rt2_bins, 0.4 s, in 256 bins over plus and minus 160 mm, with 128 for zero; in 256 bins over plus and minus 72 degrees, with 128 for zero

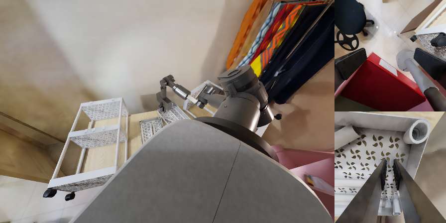R 477 -587 23, -1 0 -100, 97 -25 -1, 12. L 489 419 280, 5 -1 -100, 1 -100 1, 94. Base. Head -53 52. Camera 36 -49 843, 39 -51 -77, -80 -60 0

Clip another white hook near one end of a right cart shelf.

0 137 127 134 128 128 127 223 128 128 128 128 128 128 1 128 128 128 128 128
